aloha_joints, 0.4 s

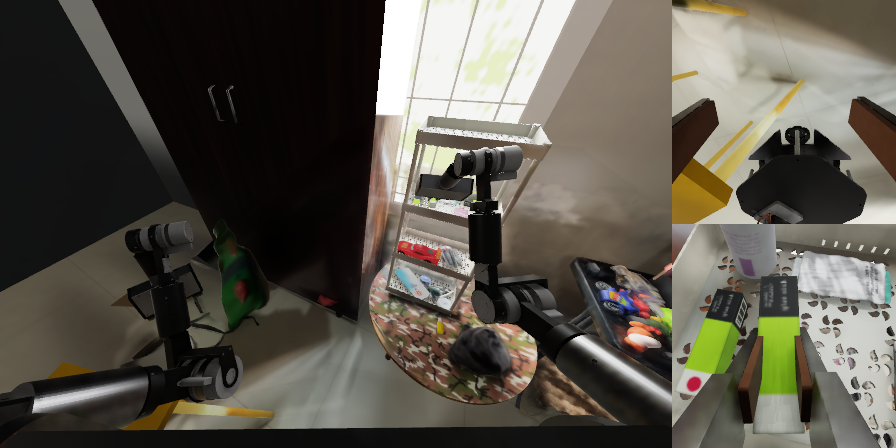R joints 157 -96 -92 -78 -15 104 13, 791 -341 543, 66 -19 -73, -28 -96 0, 15. L joints -117 -109 86 -114 33 143 -21, 474 469 335, -10 1 -99, 66 -75 -8, 74. Torso joints 440. Base. Camera 131 0 967, 78 1 -63, 0 -100 -2
[-2.036, -1.904, 1.494, -1.994, 0.570, 2.488, -0.374, 1.00, 2.742, -1.667, -1.613, -1.357, -0.267, 1.809, 0.223, 0.21, 0.440, 0.000, 0.000, 0.000]

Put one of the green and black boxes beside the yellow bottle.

[-2.036, -1.904, 1.494, -1.994, 0.570, 2.488, -0.374, 1.00, 2.776, -1.681, -1.596, -1.360, -0.289, 1.838, 0.202, 0.11, 0.440, 0.000, 0.000, 0.000]
